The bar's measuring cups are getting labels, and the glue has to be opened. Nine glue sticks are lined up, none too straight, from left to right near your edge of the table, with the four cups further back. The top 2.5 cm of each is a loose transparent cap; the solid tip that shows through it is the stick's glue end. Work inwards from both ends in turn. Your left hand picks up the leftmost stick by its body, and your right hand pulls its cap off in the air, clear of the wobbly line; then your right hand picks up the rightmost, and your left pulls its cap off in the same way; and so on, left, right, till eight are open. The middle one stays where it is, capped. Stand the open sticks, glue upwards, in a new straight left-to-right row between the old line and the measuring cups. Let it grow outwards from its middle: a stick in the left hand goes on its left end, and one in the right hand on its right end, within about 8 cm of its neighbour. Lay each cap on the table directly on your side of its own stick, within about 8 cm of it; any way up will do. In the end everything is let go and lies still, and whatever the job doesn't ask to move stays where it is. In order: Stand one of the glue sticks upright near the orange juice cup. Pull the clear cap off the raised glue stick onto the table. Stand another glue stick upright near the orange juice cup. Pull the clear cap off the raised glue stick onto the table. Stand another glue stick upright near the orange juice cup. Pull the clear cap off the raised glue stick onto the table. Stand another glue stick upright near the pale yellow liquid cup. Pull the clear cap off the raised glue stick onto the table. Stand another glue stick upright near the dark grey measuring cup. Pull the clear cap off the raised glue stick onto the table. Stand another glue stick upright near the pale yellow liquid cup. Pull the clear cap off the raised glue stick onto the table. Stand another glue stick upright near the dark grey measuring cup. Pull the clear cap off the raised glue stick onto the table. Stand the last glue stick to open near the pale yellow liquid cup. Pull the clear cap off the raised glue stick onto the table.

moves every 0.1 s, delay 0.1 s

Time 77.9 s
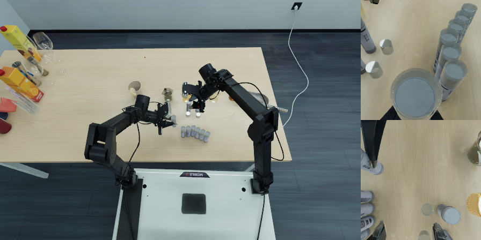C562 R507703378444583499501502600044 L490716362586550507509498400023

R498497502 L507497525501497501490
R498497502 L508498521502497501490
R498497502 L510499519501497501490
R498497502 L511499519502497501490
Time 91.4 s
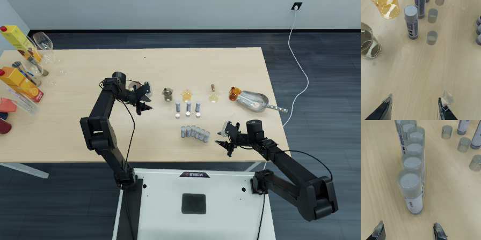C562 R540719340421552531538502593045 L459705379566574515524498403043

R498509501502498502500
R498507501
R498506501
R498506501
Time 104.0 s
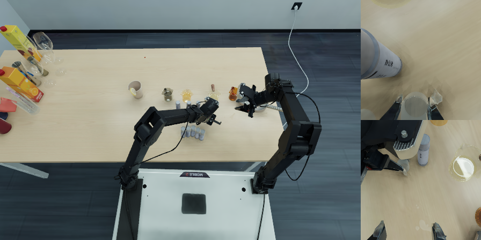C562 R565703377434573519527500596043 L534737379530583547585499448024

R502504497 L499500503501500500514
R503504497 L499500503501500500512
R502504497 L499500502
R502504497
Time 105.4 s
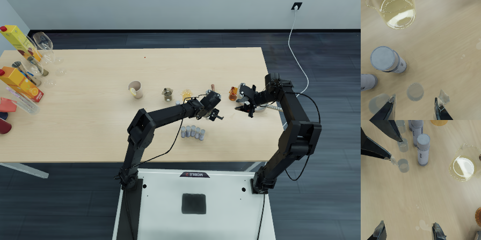C562 R565703377434573518527500596043 L533719377531582548584499446037

R502504497 L480477488506511497500
R502504497 L480482489507513495508
R503504497 L474492484507516495508
R503504497 L480495489506513496505
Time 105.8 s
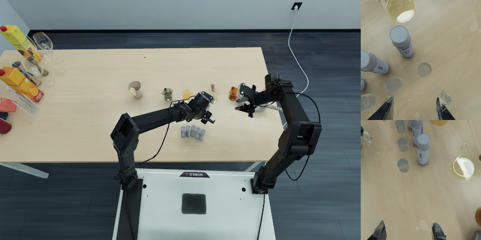C562 R565703377434573518527500596043 L524714371541578547576499435042

R502504497 L482492491507513494500
R502504497 L478493486507516493500
R503504497 L481494488505513494500
R503504497 L481493489506514494500
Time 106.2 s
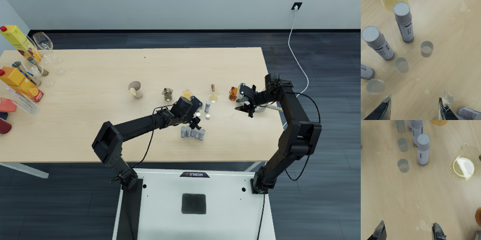C562 R565703377434573518527500596043 L515713366551574544566499425044

R502504497 L477494485506517493500
R503504497 L481495488505514494500
R503504497 L482494487505514493500
R502504497 L477495483505517492500
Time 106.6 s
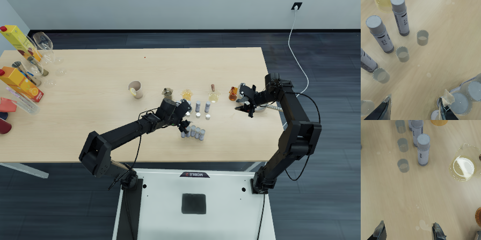C562 R565703377434573518527500596043 L505712362563567539553499415044

R502504497 L481495487504514494500
R503504497 L482495484504515494500
R503504497 L476496480503517493500
R502504497 L480498483502514494500
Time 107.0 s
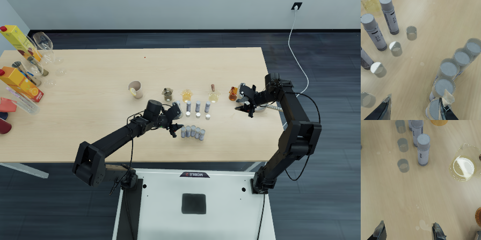C562 R565703377434573518527500596043 L498711357574560530539499408044

R502504497 L484508483502515494500
R503504497 L483516483502516493500
R503504497 L485516485501513494500
R502504497 L496515489501509495500
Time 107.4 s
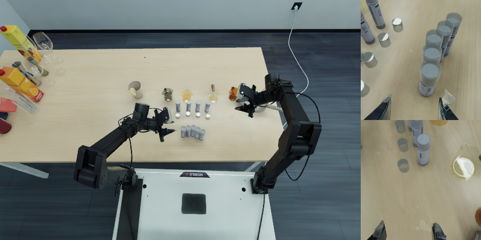C562 R565703377434573518527500596043 L488714352583553518522498403044

R503504497 L503515494501505497500
R503504497 L503516497501503498500
R502504497 L503512499501502498500
R502504497 L503510499501502498500
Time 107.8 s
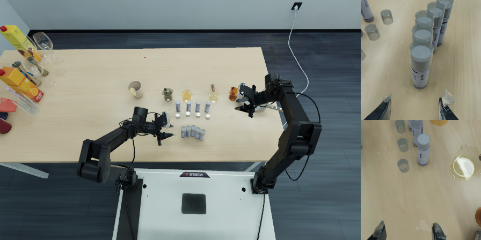C562 R565703377434573518527500596043 L487721350584552514517498402044

R503504497 L503504499501502498500
R503504497 L503503499500502498500
R502504497 L503504499
R502504497 L503506498
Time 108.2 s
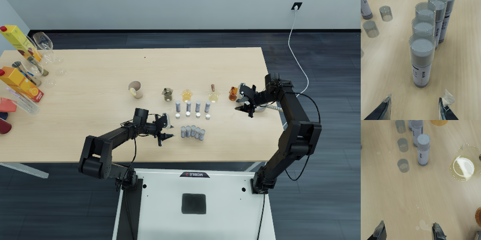C562 R565703377434573518527500596043 L487724350585551514517499401044

R503504497 L504506498
R503504497 L504506498
R502504497 L503503498
R503504497 L502501498
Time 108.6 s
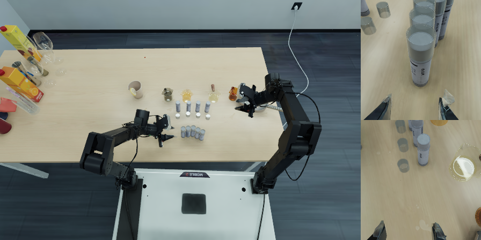C562 R565703377434573518527500596043 L488726350585551514516499401044

R503504497 L502499498
R503504497 L502500498
R502504497 L502499498
R502504497 L502499498
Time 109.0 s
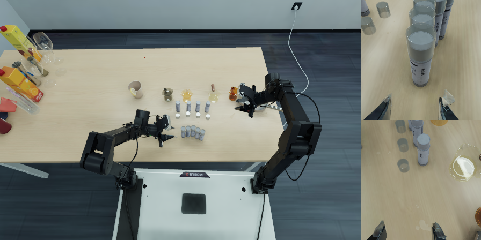C562 R565703377434573518527500596043 L488727350585551514516500401044

R502504498 L501499498
R502503498 L501499498
R502503498 L501499498
R502503498 L501499498
R502503498 L501499498
R501503498 L501499498
R501502499 L501499498
hold
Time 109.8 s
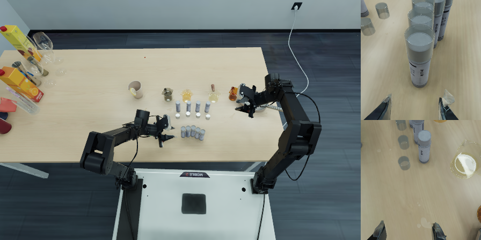C562 R565704376435574518527501596043 L488726350585550513516499401044

hold
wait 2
R487500500500499499500 L511503502
R474498500500497499500 L520506504
R464496501500495498500 L522506506
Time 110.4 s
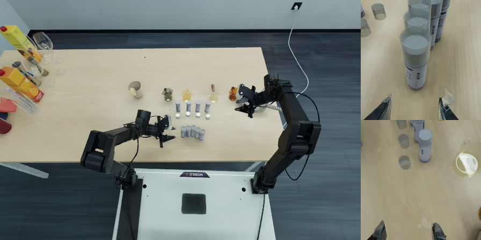C562 R563705376436575516526501597043 L491727349586550511514497401044

R463495502500495498500 L518505508
R464496503500496498500 L515504508
R463497503499496498500 L512503507
R463496503500496497500 L510502507
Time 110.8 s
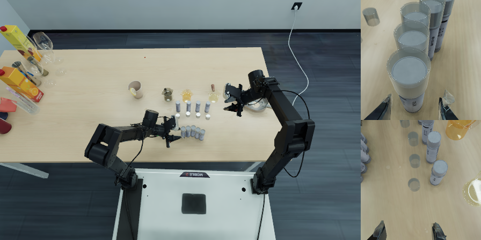C562 R549703376437577511518501598043 L498729350586550510514497401044

R462497503500496497500 L508502506
R463497503500496497500 L505501506502498501460
R462497503500496498500 L502500505502498501460
R463496502500496498500 L500499505502499500469
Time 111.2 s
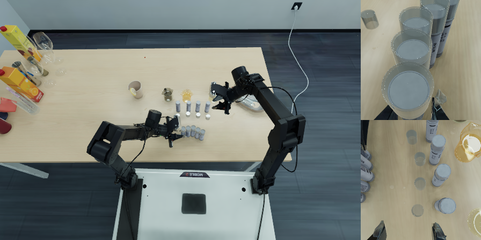C562 R535702377439579506511501599043 L500730351586550511514497401027

R463497501499496497500 L500500504501499500477
R463498501499496497500 L500499503501499500477
R466499500499497498500 L500499503502499501477
R467500500500497498500 L494488504
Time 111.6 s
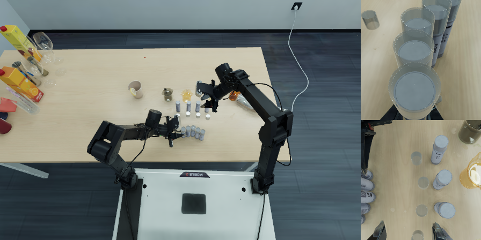C562 R520701378441581502505501600043 L500730351586550511514497401023

R467501501500498498500 L489476504
R474503500 L486469513
R482504500 L487470518
R488502501 L489474519
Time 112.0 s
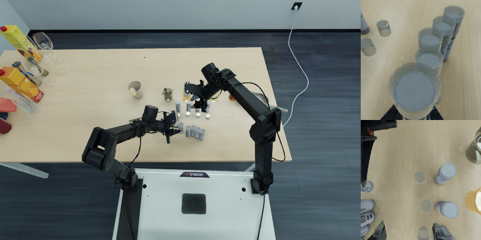C562 R509702378443582499501502600043 L497722355585550513516498401023

R493500503 L496483524
R496498502 L502492530
R498498502 L504498532
R498498502 L503497520
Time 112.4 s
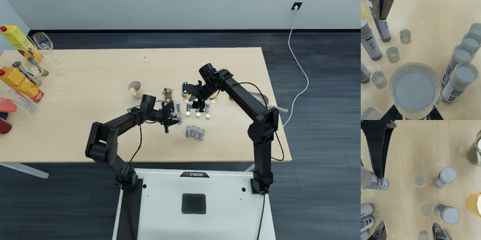C562 R507703378443582499502502600043 L495716365585551513516498401023

R498498502 L505497516
R498499502 L506497516
R499499501 L506498517
R499499501 L506498513
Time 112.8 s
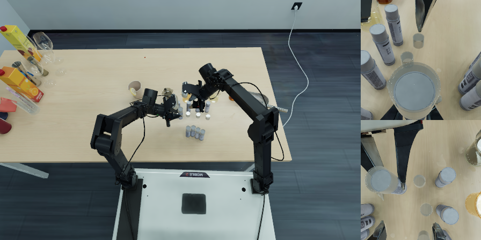C562 R507703378443582499502502600043 L497716372585551513516498401023

R498499502 L505498510
R498499502 L505497508
R499499501 L504497508
R499499501 L504498508
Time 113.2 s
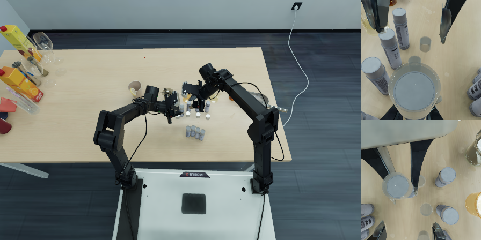C562 R507703378443582499502502600043 L499716376585551512515498401023

R499498502 L504498508
R498498502 L504498507
R499498501 L503498504
L502498502
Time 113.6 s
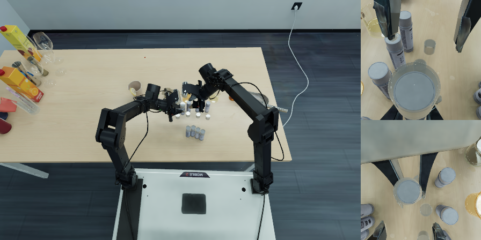C562 R507703378443582500502502600043 L500716378585550512515498401023

L501498501
R499499501 L501498501
R499499501 L501498501
R499499501 L501499501
L501498501
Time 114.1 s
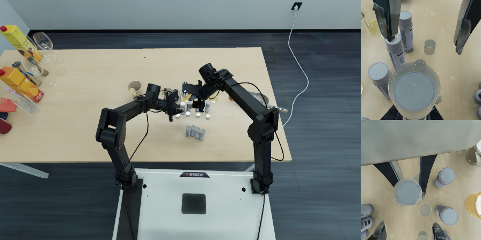C562 R507703378443582500502502600043 L500716379585550512515498401023

L501498501
L500499502
L500499502
L500499501
L500498501
L500498501
L500498501
L500499501
L500498501
L500498501
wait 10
R492501500
R485503501
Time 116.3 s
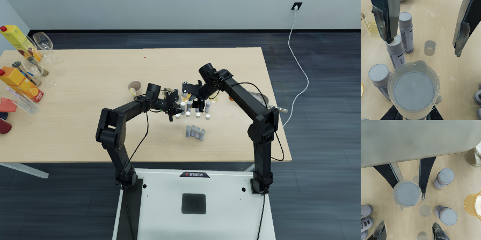C562 R507703378443582500502501600043 L500716379586550512515498401023

R480505501
R481508502
R485506502
R488505502
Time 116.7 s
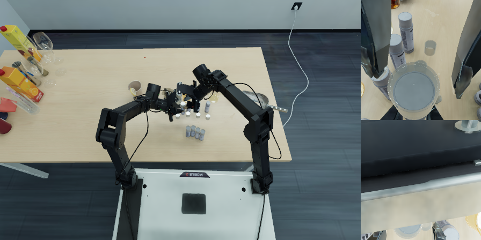C562 R500703378443582500502501600043 L500716379585550512515498401023

R494504502500500500460
R498504502500500500460
R499503502499500499471
R499503502499500499476
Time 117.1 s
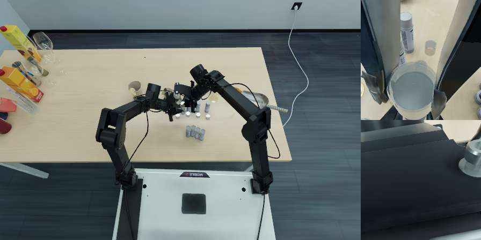C562 R498704379443582501502501600025 L500716379585550512515499401023

R500503501499500500476
R500503501500500500476
R500503501
R500502500
